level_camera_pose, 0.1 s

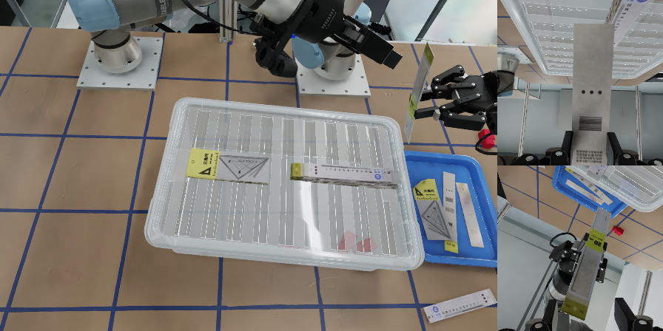R 223 329 389, 88 47 1, -22 39 89, 56. L 348 450 396, -94 35 0, 0 1 -100, 34. Camera 830, 5 87 49, 100 -6 0
R556582347588547501478539589056 L587613349406535500500501400034

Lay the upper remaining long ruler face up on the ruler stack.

R558583349591542502498500600056 L586612349406535499501501400023
